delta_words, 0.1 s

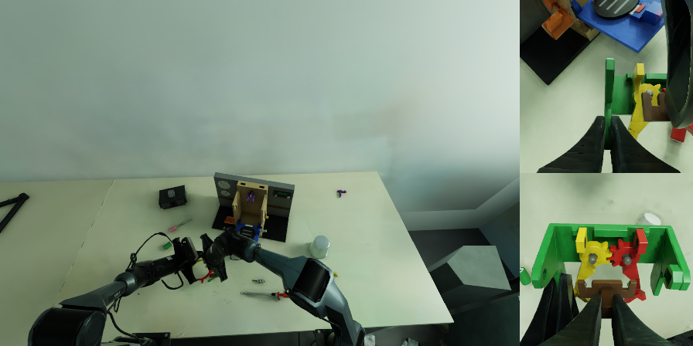R -174 821 292, -41 91 4, 51 26 -82, 8. L -218 846 330, 50 69 52, 50 26 -83, 6. Camera 936, 1 75 66, 100 -1 0

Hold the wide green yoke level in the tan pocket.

R left 2 down 13 away 2 tipaway 0 close 8 L right 0 tipaway 0 close 6
